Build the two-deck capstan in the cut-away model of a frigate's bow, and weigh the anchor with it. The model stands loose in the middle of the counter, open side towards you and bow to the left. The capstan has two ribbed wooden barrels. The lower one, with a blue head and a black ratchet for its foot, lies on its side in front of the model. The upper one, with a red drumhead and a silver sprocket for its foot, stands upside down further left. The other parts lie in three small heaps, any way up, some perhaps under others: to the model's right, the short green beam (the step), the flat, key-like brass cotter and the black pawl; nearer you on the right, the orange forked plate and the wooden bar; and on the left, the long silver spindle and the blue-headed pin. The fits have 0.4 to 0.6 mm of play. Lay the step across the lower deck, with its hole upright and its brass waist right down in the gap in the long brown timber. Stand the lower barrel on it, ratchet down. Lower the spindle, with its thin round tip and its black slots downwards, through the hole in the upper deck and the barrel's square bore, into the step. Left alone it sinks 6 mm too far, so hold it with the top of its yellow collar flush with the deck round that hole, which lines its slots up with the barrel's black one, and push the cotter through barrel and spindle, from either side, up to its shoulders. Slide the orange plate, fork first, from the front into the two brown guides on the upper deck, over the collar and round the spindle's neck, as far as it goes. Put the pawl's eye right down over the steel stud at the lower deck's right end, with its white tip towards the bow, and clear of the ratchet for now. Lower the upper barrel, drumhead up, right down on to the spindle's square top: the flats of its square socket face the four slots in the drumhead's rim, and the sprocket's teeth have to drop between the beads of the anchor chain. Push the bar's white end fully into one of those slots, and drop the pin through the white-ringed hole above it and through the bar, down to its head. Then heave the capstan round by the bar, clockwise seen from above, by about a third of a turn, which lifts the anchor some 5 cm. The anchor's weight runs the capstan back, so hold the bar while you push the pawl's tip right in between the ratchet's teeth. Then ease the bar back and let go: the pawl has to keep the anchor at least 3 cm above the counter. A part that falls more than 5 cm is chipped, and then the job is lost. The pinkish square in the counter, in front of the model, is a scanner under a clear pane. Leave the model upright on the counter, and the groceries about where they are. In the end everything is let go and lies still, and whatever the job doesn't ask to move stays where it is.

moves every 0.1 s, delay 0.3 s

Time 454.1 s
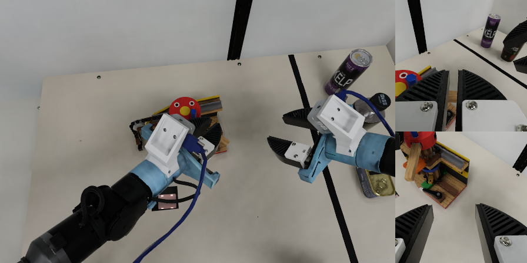C567 R541629305438562548560498580050 L509623306561538569577491437009

L512510507484498518500
L511513506486496519493
L510516505488494520493
L505523503492494516500
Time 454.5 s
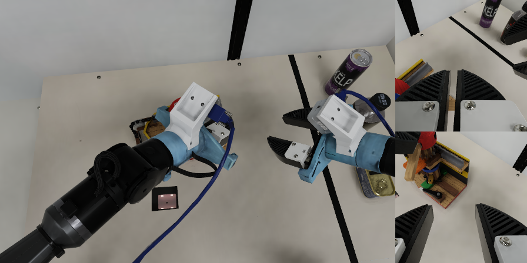C567 R541629305438562548560498580050 L514624309555560558577490437007

L502528501495495512500
L498522497499497506500
L496514495
L497504489502499500500
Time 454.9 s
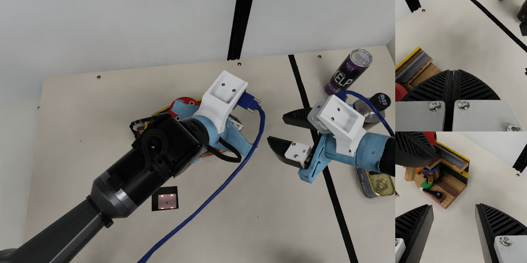C567 R541629305438562548560498580050 L517631311538578550582497442000

L499495484503498498500
L496492479502495498500
L494493475502494498500
R489510499499504497490 L490494479502494498500
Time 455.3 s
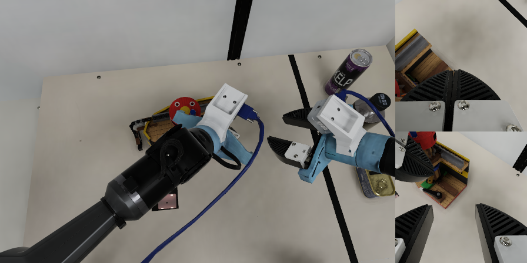C567 R541629305438562548560498580050 L516638309533580549583500444000

R479520498499508494490 L487494483502495499500
R475525499498511493494 L487494488502495499500
R476529500499515495490 L485493491502495499500
R476530500501517497491 L483494491502495499500
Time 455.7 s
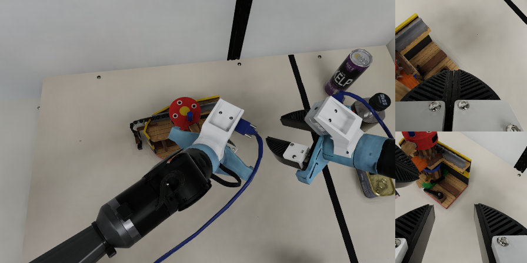C567 R539630304439563548561498580044 L514637301530580552586500450000

R480526500502515498494 L484494493502496499500
R480525501503516500490 L482494495502496499500
R479525501504517503491 L480494496502495499500
R482520501505515503495 L483494498502496499500
